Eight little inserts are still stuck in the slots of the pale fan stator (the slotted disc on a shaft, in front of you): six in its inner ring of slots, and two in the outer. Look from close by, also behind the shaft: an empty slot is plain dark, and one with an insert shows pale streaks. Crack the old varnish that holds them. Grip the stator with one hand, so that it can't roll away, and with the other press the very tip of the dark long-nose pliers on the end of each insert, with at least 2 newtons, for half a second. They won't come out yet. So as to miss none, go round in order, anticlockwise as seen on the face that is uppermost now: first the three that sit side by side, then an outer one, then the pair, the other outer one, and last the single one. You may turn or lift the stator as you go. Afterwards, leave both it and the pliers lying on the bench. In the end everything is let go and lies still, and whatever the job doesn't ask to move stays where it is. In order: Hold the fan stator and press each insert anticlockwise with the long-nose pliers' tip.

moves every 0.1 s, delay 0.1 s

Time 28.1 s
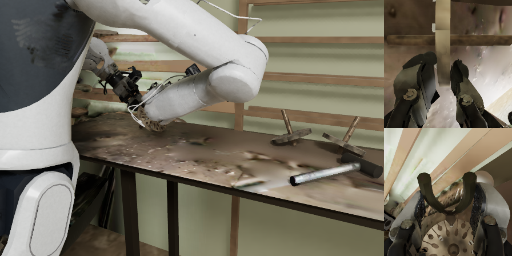C516 R489549530518501598560579488051e525516412 L455563532568573499566438458013e336510514

R491489488501501500490
R488493489
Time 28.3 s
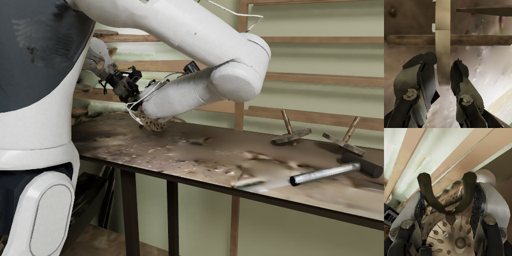C516 R487547528518501598560579488051e525516411 L455563532568573499566438458013e336510514

R490498495
R494501500
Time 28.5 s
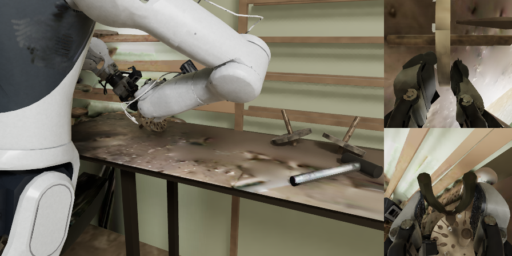C516 R485546526519501598560579488051e525516410 L455563532568573499566438458013e336510514

R496503500
R496504498
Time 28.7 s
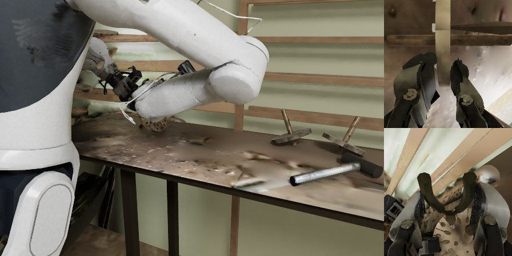C516 R483546526519500598560579488051e525517411 L455563532568573499566438458013e336510514

R496504499
R497504499
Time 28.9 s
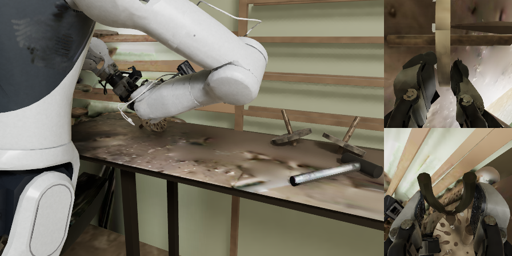C516 R483546526520499598561579488051e524518411 L455563532568573499566438458013e336510514

R497504499
R497504499
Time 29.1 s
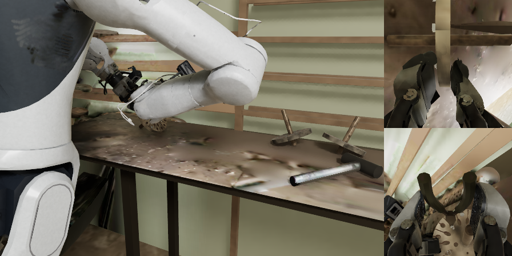C516 R483546526520499598561579488051e524518411 L455563532568573499566438458013e336510514

R497504499
R497504499
R497504499
R497504499
R497504499
R497504499
R497504499
R497504499
R497504499
R500501499
R504499498
R511495493
R517490489500501500490
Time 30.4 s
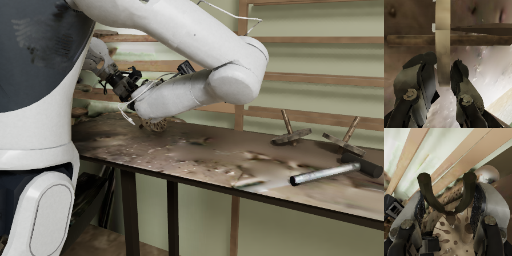C516 R484546525518501598560579488051e525517410 L455563532568573499566438458013e336510514

R521490486500508509490
R521493485500514518490
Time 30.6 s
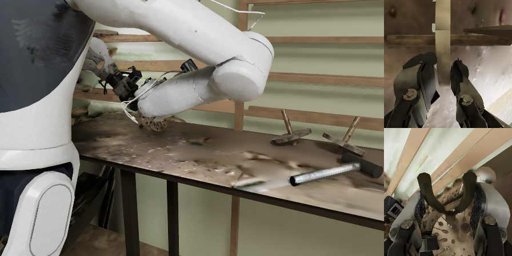C516 R487545522521502598558580486051e526515407 L455563532568573499566438458013e336510514

R520497483499516520490
R520500482499516520490
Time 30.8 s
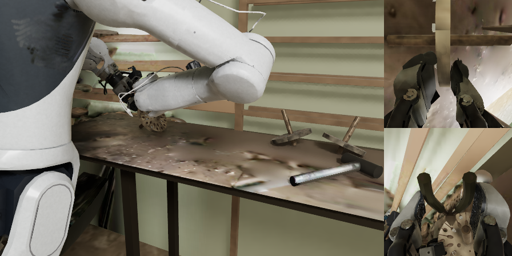C516 R491544519531507595544587480051e526516405 L455563532568573499566438458013e336510514

R520501480499516520490e493511484
R521504479499516520490e493511483
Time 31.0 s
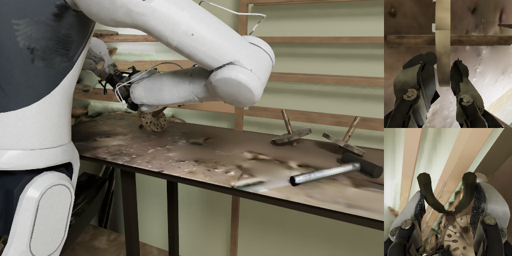C516 R495544516540513591528593475051e525518403 L455563532568573499566438458013e336510514

R522507477499516520490
R522508477499516520490
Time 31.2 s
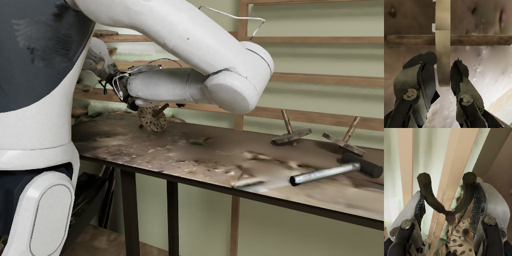C516 R499546512547521586510595471051e524520400 L455563532568573499566438458013e336510514

R522509477499516520490
R523510476499516520490e495505482
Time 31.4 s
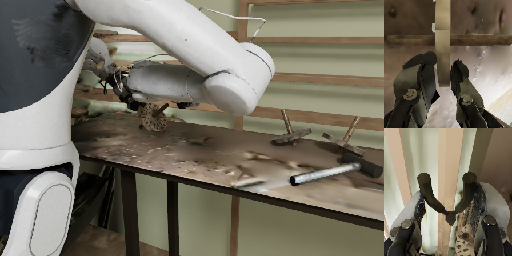C516 R503548507553530580492595470051e523520398 L455563532568573499566438458013e336510514

R523512476499516520490e494505480
R522515474498516520490
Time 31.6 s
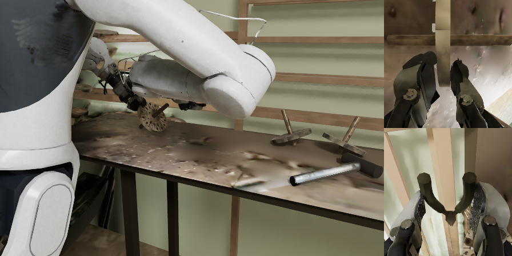C516 R507550502556539573474592471051e522521394 L455563532568573499566438458013e336510514

R522515475498516519490
R522515476499516519490
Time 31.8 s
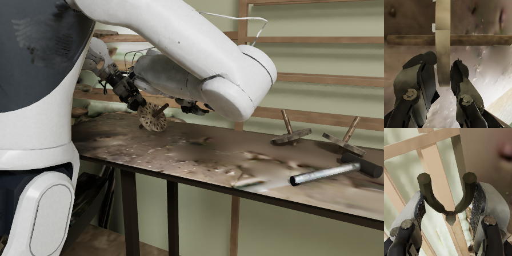C516 R511554497557549566457586473051e522521391 L455563532568573499566438458013e336510514

R521516476499516519490
R521516477498516519490e501494483
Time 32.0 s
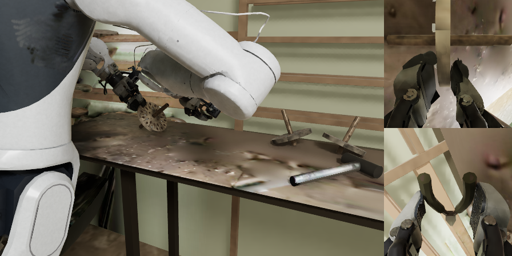C516 R514558493556559559441578478051e523519388 L455563532568573499566438458013e336510514

R520517478498516519490e500494484
R520518479499517519490
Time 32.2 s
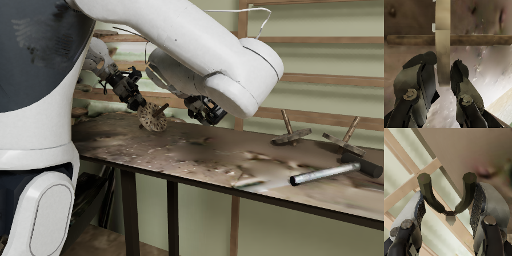C516 R518561488552568551428568484051e523518385 L455563532568573499566438458013e336510514

R519519480498516519490
R518519481498516519490
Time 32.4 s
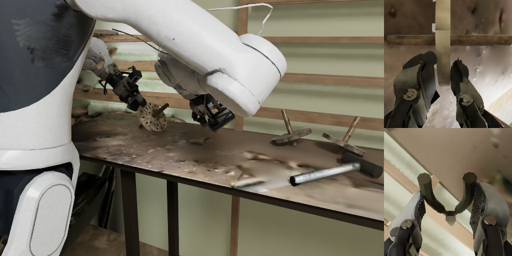C516 R520566484547576545417555492051e523516382 L455563532568573499566438458013e336510514

R518518482498516519490
R517518484498516519490
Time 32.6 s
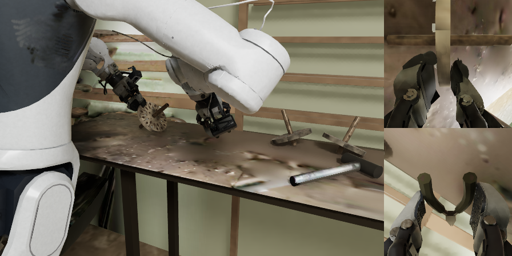C516 R523570480539584538409542501051e524514380 L455563532568573499566438458013e336510514

R515518486498516518490
R513519488498516519490e501495495
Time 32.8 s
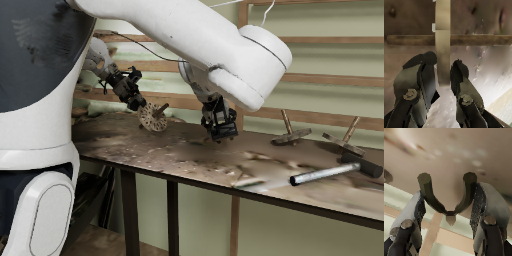C516 R526574478530589533405528511051e524513378 L455563532568573499566438458013e336510514

R511518491499516518490e501497497
R511515492499515516490
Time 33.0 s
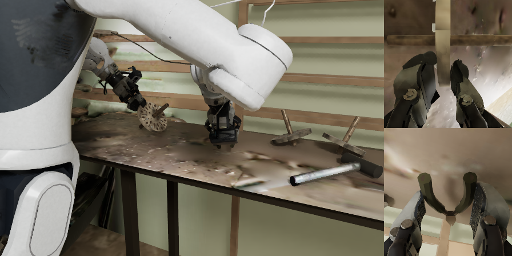C516 R527579475520594529403514521051e524513377 L455563532568573499566438458013e336510514

R507512495499508509490
R506510498
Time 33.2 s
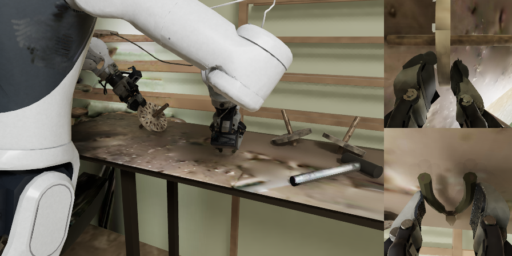C516 R529582474513595527405504530051e523513377 L455563532568573499566438458013e336510514

R503506499
R501504499
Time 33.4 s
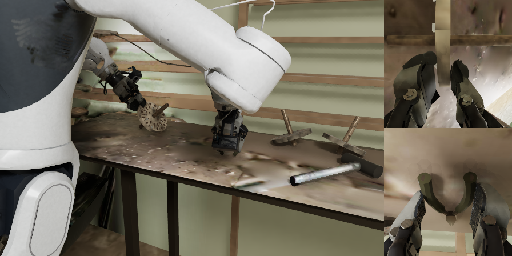C516 R529583474512596527405503531051e523514377 L455563532568573499566438458013e336510514

hold
hold
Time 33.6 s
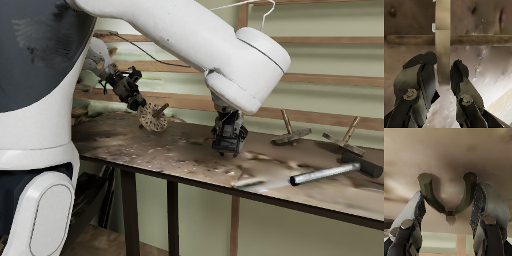C516 R529584474512596527405503531051e523514377 L455563532568573499566438458013e336510514

hold
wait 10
R500500500500500500516 L500501499500500500521
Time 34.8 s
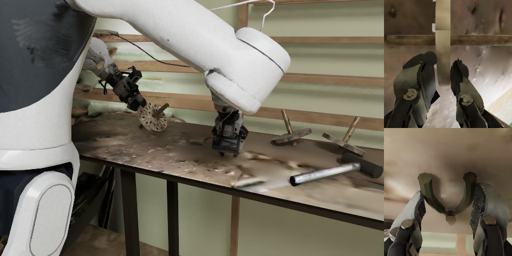C516 R529584474512596527405504531051e523514377 L455563532568573499566438458013e336510514

R500500500500500500516 L500501499500500500521
R500500500500500500514 L500500500500500500517
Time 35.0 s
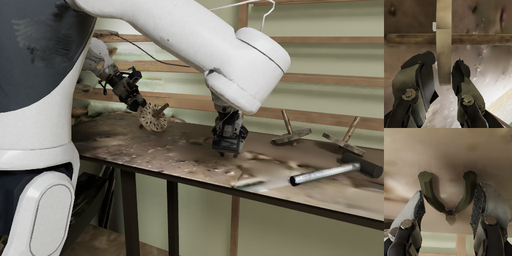C516 R529584474512596527405504531058e523514377 L455564532567574499567438458024e336510513

L502495503
L502496503
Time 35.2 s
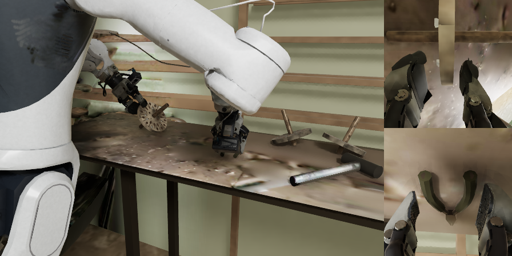C516 R530584474512596527405504531066e523514377 L455564531567574498567439458033e336510513

L501497502
L501498502
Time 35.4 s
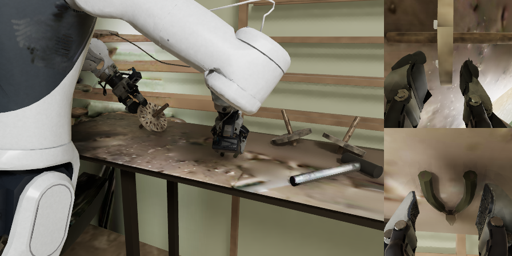C516 R530584474512596527405504531066e523514377 L455564531567574498567438458034e336510513

R500493498500500500518 L497494501501500499521
R499486497500500500518 L492490501501500499521
